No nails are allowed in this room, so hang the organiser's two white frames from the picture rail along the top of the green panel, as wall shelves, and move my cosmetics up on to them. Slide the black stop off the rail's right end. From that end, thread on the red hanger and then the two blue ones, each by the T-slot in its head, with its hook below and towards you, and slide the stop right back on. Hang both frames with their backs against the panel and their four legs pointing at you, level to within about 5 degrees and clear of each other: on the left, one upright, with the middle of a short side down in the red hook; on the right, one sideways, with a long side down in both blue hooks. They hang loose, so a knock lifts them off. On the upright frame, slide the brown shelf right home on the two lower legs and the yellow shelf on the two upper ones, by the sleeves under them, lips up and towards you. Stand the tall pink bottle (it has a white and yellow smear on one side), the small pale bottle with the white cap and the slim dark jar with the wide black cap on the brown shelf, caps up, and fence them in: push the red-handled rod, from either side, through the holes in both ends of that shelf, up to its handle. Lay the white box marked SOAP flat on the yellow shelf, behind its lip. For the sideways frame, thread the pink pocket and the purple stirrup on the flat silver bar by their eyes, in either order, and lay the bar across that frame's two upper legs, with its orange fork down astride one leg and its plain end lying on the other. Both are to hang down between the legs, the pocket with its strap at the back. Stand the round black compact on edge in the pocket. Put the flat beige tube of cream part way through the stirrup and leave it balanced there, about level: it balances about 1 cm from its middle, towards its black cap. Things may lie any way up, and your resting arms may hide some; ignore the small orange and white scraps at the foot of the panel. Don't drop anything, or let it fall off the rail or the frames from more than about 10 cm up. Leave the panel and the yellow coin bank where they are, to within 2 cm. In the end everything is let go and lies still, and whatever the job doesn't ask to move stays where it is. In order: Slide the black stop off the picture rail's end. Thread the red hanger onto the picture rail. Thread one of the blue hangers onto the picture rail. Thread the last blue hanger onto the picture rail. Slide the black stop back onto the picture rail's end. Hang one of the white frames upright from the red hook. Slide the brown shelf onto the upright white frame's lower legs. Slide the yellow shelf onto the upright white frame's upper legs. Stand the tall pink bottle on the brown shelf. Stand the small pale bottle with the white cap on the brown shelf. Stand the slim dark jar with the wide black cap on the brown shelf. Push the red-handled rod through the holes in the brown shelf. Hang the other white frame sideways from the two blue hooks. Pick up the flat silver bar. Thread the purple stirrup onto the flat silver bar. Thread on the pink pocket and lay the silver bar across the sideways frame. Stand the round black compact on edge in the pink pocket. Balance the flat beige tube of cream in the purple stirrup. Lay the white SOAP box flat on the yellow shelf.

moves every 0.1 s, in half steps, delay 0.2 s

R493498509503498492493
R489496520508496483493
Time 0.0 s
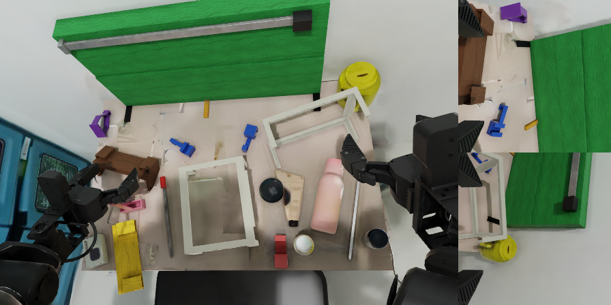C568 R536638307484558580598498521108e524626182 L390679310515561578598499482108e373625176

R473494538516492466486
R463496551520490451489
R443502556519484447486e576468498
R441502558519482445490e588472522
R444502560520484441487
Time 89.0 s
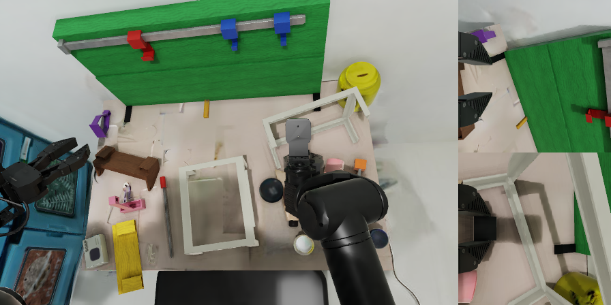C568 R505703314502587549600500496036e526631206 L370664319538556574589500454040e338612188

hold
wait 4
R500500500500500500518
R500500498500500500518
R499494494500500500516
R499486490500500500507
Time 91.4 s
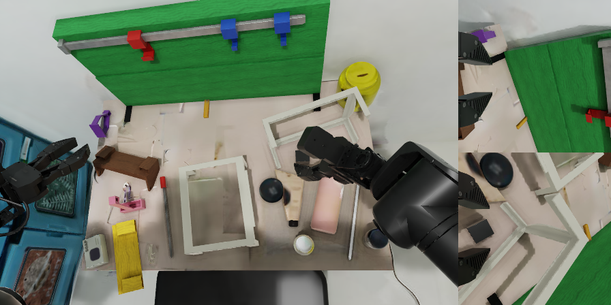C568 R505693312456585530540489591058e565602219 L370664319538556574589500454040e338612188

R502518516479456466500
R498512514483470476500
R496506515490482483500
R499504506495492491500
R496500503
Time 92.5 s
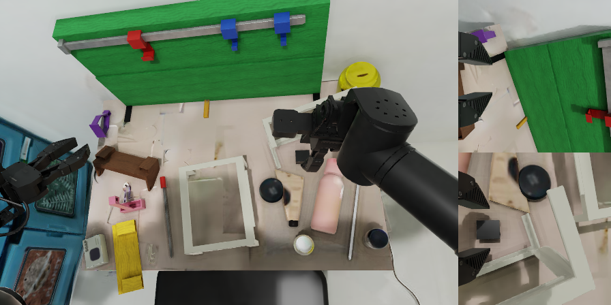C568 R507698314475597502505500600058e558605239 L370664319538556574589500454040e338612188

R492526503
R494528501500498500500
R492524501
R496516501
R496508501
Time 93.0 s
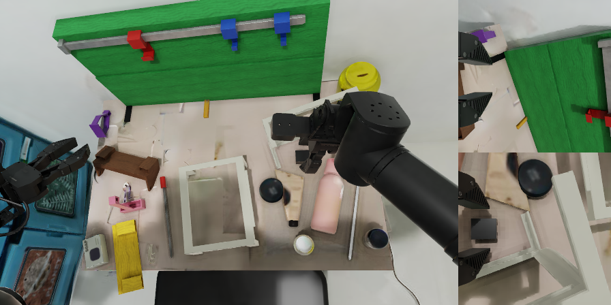C568 R505703315474597501503500600058e556606240 L370664319538556574589500454040e338612188

R498504500500500500486
R498504500500498500486
R498504500500498500460
R498502500500500500460
R498500500500500500462
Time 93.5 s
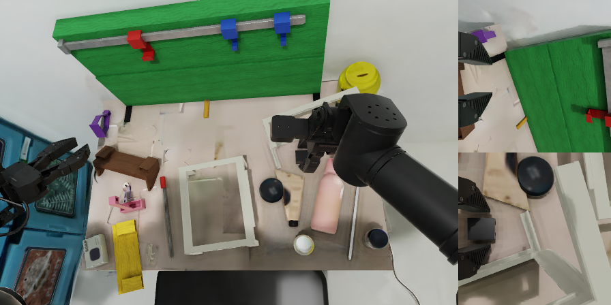C568 R505705315474597501503500600043e555607240 L370664319538556574589500454040e338612188

R498500500500500500470
R498500500500500500470
R498500500500500500470
R500490500
R500480500
R500458502
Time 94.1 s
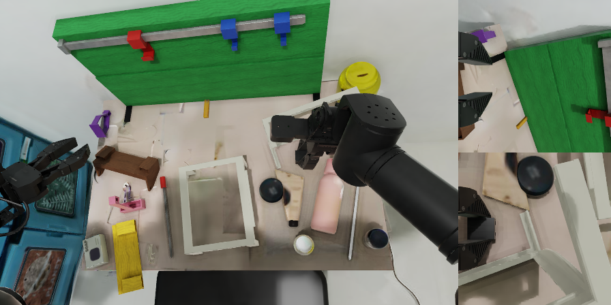C568 R505705315474597501503500600031e556607240 L370664319538556574589500454040e338612188

R500440502
R499426504506500501490
R498422502510500501490
R502416500520500499490
R502410500530500500490
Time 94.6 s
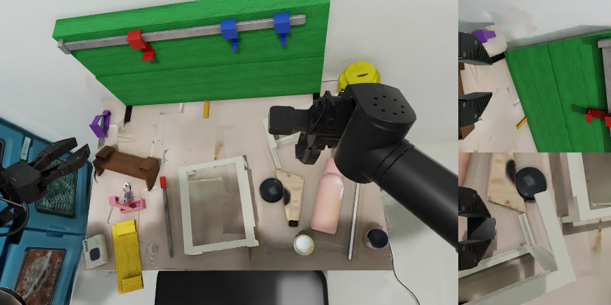C568 R505692315475597503503498600031e560602238 L370664319538556574589500454040e338612188

R504398503540498499490
R507390509548498498490
R511392521554498499490
R514398530558498498490e539428446
R518412542558500496490e527440460
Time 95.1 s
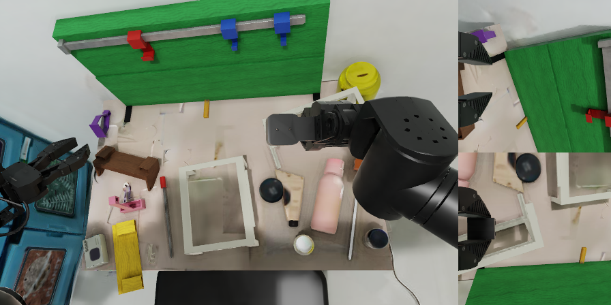C568 R506665320476589538503462592031e572589227 L370664319538556574589500454040e338612188

R517426550558500496490
R518438560558498496490
R519446568558498496490
R523458578558500498490
R519466582559502500490
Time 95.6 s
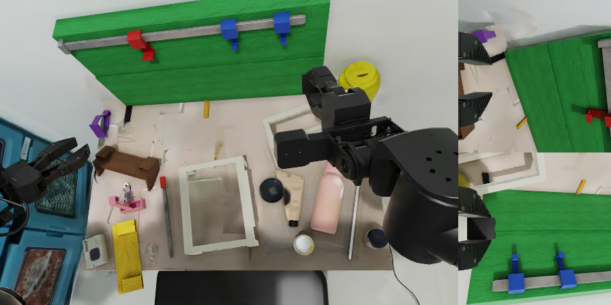C568 R511641336477554581501417556031e577579220 L370664319538556574589500454040e338612188

R519470582556502498490
R515468581554502499490
R513476563538502501490
R510486543524502501490
R505490522512500500490
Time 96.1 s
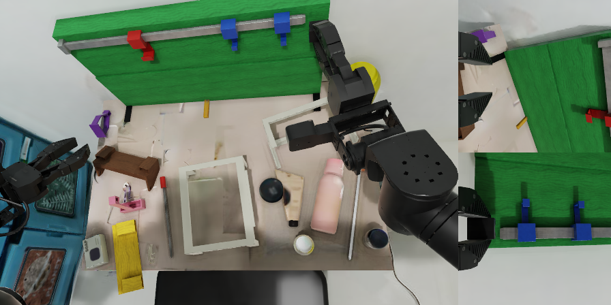C568 R515630357478504597500400505031e569598221 L370664319538556574589500454040e338612188

R501500506
Re495506495
Re495508495
hold
hold
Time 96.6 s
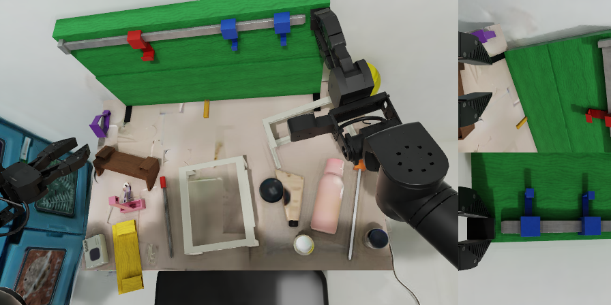C568 R516629360478499598501400499031e566602223 L370664319538556574589500454040e338612188

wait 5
R496500501
R494500501
R490500501498498498490
R486498502
R484494502
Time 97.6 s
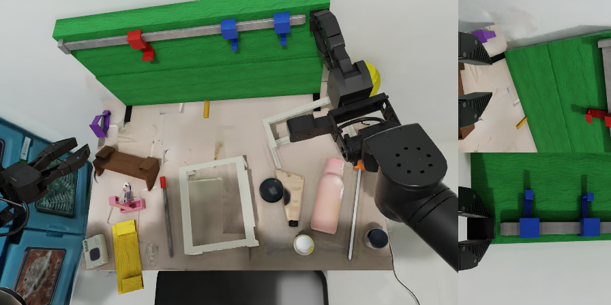C568 R515630360478500597500400500031e565603222 L370664319538556574589500454040e338612188

R484496502
R488496502
R490496501
R488496500
R488498500
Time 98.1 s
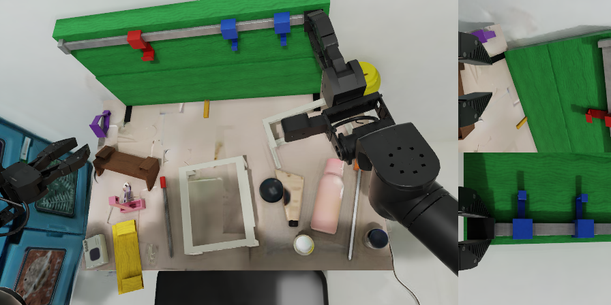C568 R513629360477501597500400500031e564604223 L370664319538556574589500454040e338612188

R488498500
R490498499
R492498499
R494498499
R494498499
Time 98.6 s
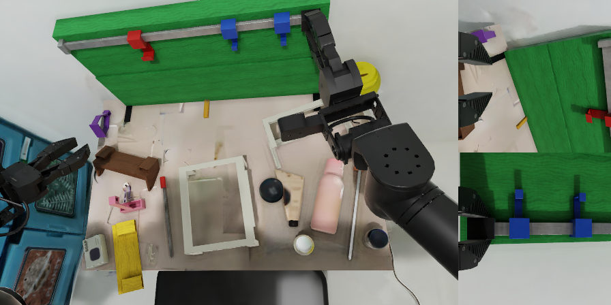C568 R511629361478500597499400500031e564605223 L370664319538556574589500454040e338612188

R496498499
R496500499
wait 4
R496500499
R494500499
R488500500
R484500500
R488500500
R488500500
R486500500498498502490
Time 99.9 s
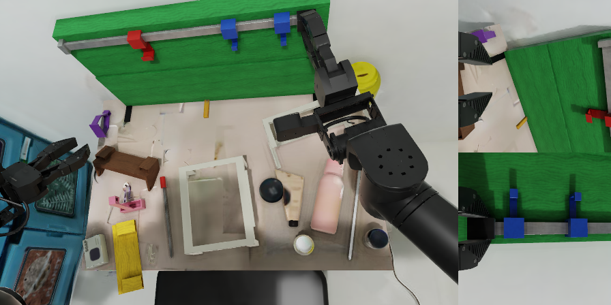C568 R509629361477500597500400500031e563606224 L370664319538556574589500454040e338612188

R488500500
R492500499
R492500499
R492500499
R492500499
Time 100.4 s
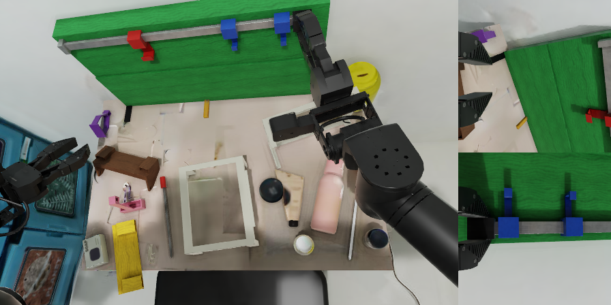C568 R507629361477500597500400500031e562606224 L370664319538556574589500454040e338612188

R494500499
R494500499
R492500499
R492500499
R494500499
R494500497
R492500497
R492500499
R494500499
R494500499
R492500499
R496500499500498500518
R500500498500500500518
R503500492500500500515
R512500486500502500506
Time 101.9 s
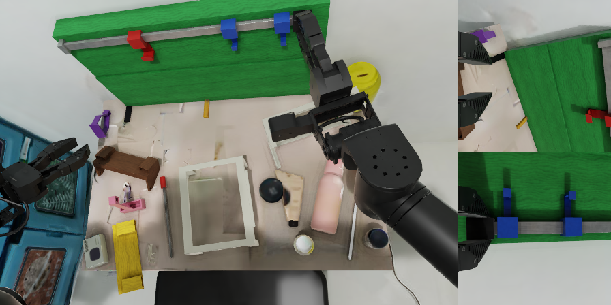C568 R507629361476500597500400501036e563606224 L370664319538556574589500454040e338612188

R516502468499502496500
R516504453499500494500
R508510440497492478500
R501516433495488464500
R490524427491482451500
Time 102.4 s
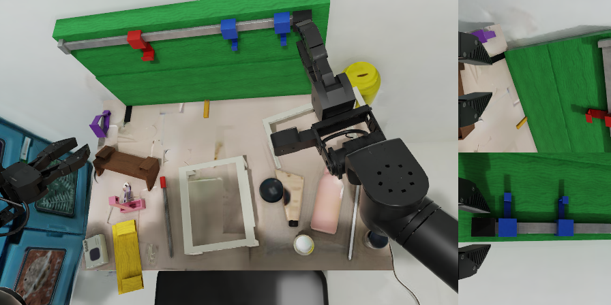C568 R507629352474501597496400500047e566601220 L370664319538556574589500454040e338612188

R479532422490476441500
R480532426491476437500
R478534430492476439500
R477536432492476441495
R475538435492476439495
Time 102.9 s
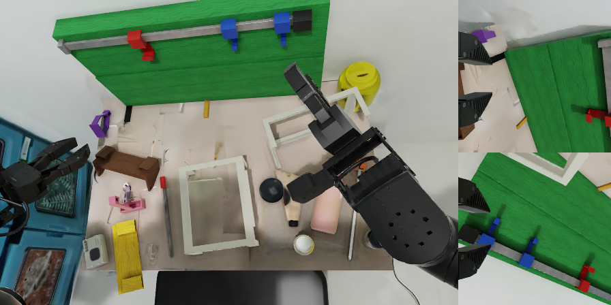C568 R502636334462523590449414501047e576582217 L370664319538556574589500454040e338612188

R474540439492476439495
R474538445494476440500
R477540451494476440500
R478542455494476442500
R477538463495476446500
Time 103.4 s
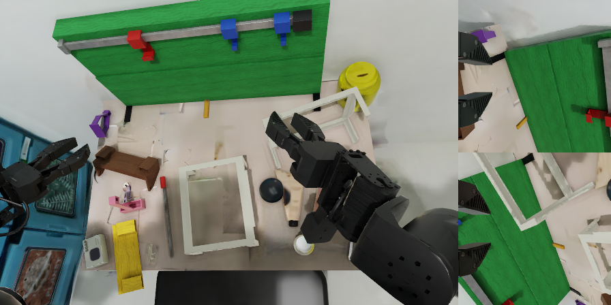C568 R494648316464553577411455489042e578573219 L370664319538556574589500454040e338612188

R477540467495478448500
R482524484499484462500
R485514492501490478500
R496504501501496490500
hold
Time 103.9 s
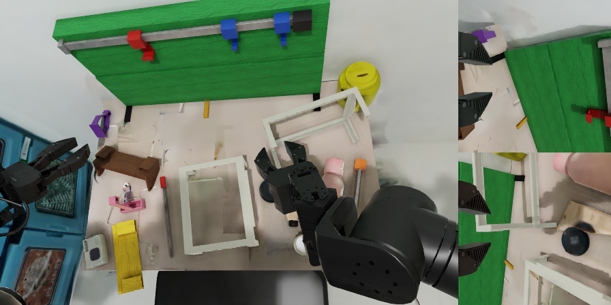C568 R490660305478570568404497473041e575584221 L370664319538556574589500454040e338612188

R503496508e497508494
R503498506e497508494
R504500503
R507498505
R507498505
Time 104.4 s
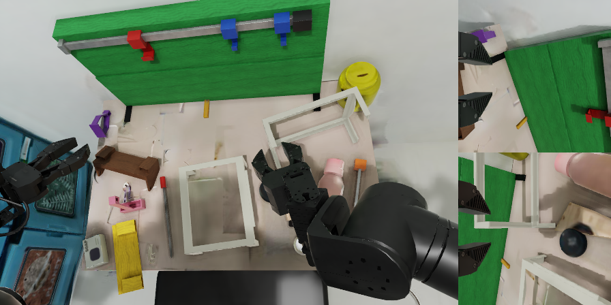C568 R488660305479571567404499471041e574588222 L370664319538556574589500454040e338612188

R505498505
R505498505
R505498505
R505498505
R505498505
R505498505
R504500503
R504500503
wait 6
R498504502
R497508506
R494516515
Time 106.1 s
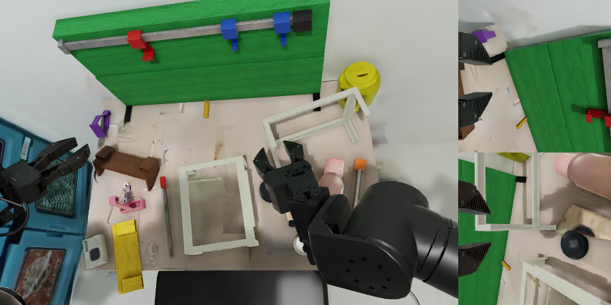C568 R489660306480571568404499472041e573588222 L370664319538556574589500454040e338612188

R493522523
R492526527
R492526529
R493522523
R494518519
